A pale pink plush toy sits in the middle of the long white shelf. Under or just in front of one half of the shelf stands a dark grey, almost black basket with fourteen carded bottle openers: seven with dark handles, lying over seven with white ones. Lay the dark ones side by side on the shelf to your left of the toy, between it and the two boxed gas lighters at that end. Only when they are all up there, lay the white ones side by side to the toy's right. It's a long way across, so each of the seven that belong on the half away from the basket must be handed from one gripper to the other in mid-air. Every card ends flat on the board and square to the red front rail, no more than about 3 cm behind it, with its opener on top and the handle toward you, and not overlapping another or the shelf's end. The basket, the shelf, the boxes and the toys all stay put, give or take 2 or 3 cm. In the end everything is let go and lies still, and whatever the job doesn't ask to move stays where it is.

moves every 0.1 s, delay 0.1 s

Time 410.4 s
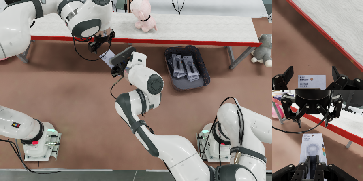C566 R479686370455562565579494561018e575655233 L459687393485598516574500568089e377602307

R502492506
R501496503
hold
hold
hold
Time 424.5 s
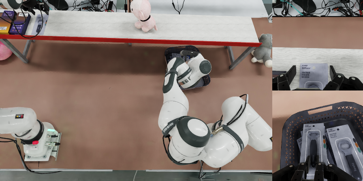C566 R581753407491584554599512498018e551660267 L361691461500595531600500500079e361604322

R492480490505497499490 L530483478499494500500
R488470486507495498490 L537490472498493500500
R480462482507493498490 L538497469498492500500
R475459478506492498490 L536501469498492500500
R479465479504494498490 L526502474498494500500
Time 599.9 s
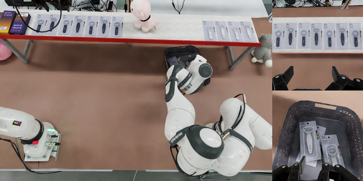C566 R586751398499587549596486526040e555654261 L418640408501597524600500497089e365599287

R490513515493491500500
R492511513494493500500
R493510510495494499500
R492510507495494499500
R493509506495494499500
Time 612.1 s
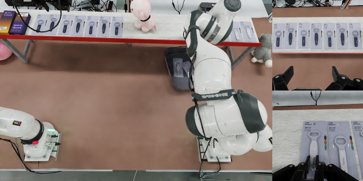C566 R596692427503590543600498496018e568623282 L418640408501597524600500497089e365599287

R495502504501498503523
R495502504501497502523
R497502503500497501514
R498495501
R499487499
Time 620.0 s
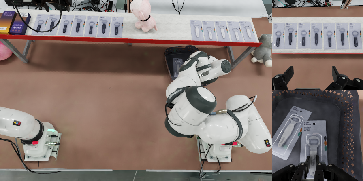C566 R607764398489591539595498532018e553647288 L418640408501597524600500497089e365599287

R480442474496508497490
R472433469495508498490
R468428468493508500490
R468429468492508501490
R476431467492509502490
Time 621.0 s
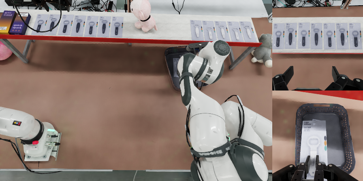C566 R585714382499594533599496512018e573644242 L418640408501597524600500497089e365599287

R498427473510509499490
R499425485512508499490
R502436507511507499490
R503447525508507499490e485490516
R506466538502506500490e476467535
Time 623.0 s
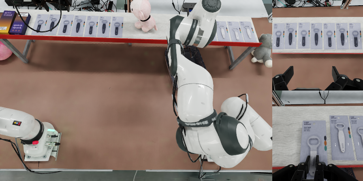C566 R572685419505591542600496496018e561636271 L418640408501597524600500497089e365599287

R513494525499499503490
R513494523499499503490
R513494523499499503490
R513494522499499503490
R514493522499500504490
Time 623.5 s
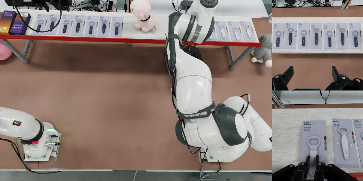C566 R572687423505591541600496497018e561634276 L418640408501597524600500497089e365599287

R514492522499500504490
R514491521500500504490
R514490518500500504490
R514489515500500504490
R514488513500500504490
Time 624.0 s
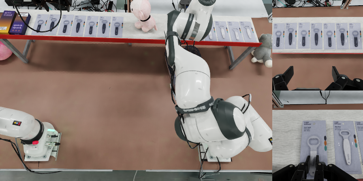C566 R572688426505591540600496497018e561634280 L418640408501597524600500497089e365599287

R514488512500500504490
R514488512500500504490
R514488512500500504490
R513489510500500504490
R511491506499499503490
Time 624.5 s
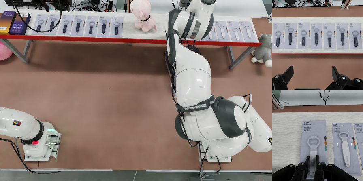C566 R573687428504591541600498495018e561632281 L418640408501597524600500497089e365599287

R506495502499498502490
R502498499
R499501497
R498502497
R498502497
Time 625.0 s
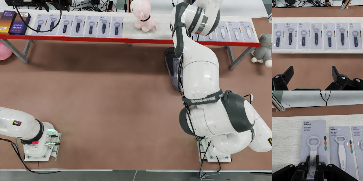C566 R575685429500592540600501497018e564628283 L418640408501597524600500497089e365599287

R499502497
R500502498
R502502499
R504502499
R504501500
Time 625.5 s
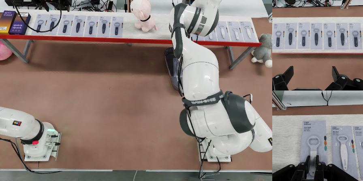C566 R574685429500592540600500498018e564628283 L418640408501597524600500497089e365599287

R505501499
R504501499
R504501499
R502500500
hold
hold
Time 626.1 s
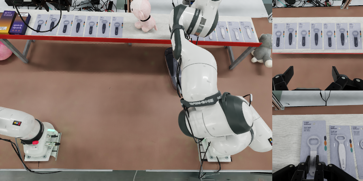C566 R575685428502591540600498498018e563629282 L418640408501597524600500497089e365599287

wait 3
R500507501
R501515501498500501490
R500520502
R499522502
R497517503
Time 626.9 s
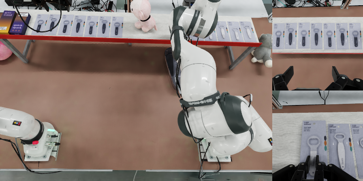C566 R577689428504592539600497497018e563630283 L418640408501597524600500497089e365599287

R496512503
R495507503500499503490
R495505504501499503490
R494505504501499503490
R494505503500498503490
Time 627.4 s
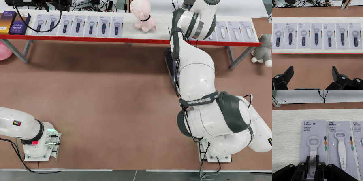C566 R577691428504592539600497496018e562630283 L418640408501597524600500497089e365599287

R494505503500498503490
R494505503500498502490
R494504503500498502523
R496504502500498502523
R497502502500498501523
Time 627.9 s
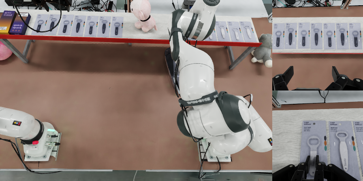C566 R576692429503592539600499496032e562630283 L418640408501597524600500497089e365599287

R499501501500498501514
R499493500
R499486498
R499479487
R499474476
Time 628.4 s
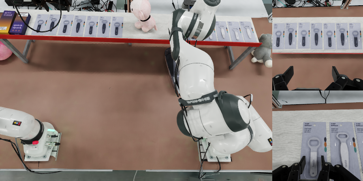C566 R576690429502591541600500497040e563630281 L418640408501597524600500497089e365599287

R498476461499500501500
R499482450499501500500
R503491443500502498500
R506497440501503496500
R509508443502504495500
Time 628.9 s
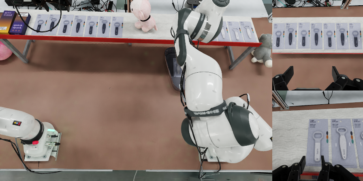C566 R574684418496591542600505499040e565630271 L418640408501597524600500497089e365599287

R510516446502506495500
R510526455503507495500
R510533463504508496500
R510537474505508496500
R510541480505508497500
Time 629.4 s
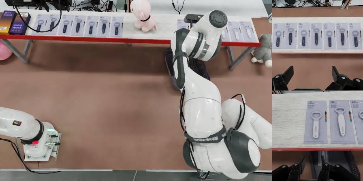C566 R575695403501590544600501496040e566639256 L418640408501597524600500497089e365599287

R510542485505508497500
R510542487504507497500
R509541488504506497500
R508541489504506498500
R507541489504505498500
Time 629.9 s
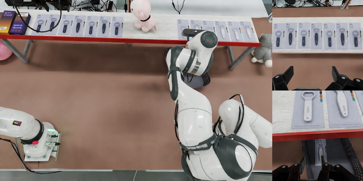C566 R577710401504588547600499492040e565645251 L418640408501597524600500497089e365599287

R507541490503504498500
R507541490502503498500
R507541491502502498500e494520494
R507541493e492519498
R508541495
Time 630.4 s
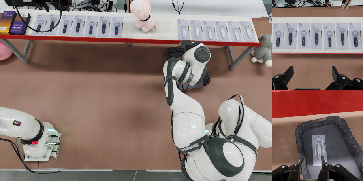C566 R578729398506587549599500489040e562649251 L418640408501597524600500497089e365599287

R510541497
R510541499499499498500
R510542501498498498500
R509542502497498499500
R504529504498498499500
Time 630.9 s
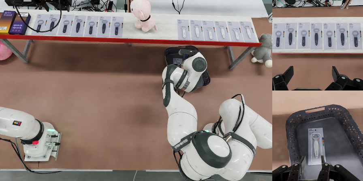C566 R582744397507587548599498489040e559653255 L418640408501597524600500497089e365599287

R501526508497498500500
R497522510496497500500
R496522511495497501500
R495518508496497501500
R494517508496497501500
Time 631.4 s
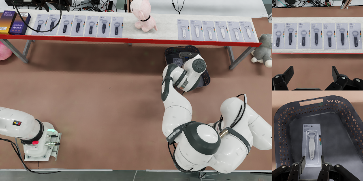C566 R586753400507589545600497491040e554655263 L418640408501597524600500497089e365599287

R493515506496498501500
R492514505496498502500
R491513505496498502500
R492513506497498501500
R492512506497498501500
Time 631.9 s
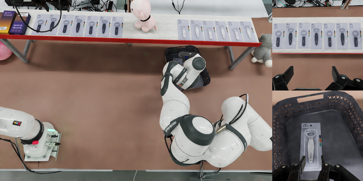C566 R586756401505590543600498491040e552655269 L418640408501597524600500497089e365599287

R493512506497498501500
R493511505497498501500
R493508504498498501500
R493506502
R493505501
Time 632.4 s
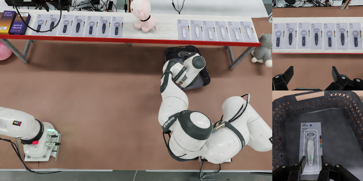C566 R586758403504591542600499491040e551656272 L418640408501597524600500497089e365599287

R493504500
R493504500
R493503500
R494502501
R496501501
